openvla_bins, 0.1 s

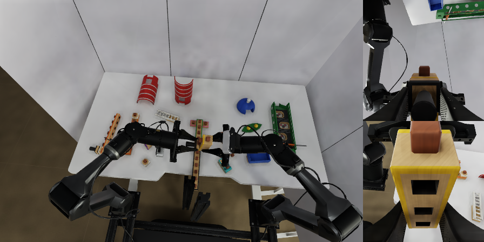R 86 86 765, -90 7 44, 10 -93 34, 31. L 44 83 768, 94 20 28, 9 -93 35, 30. Camera 993, 1 -49 -87

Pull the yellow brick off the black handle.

129 128 129 130 130 128 0 126 127 128 129 127 128 0
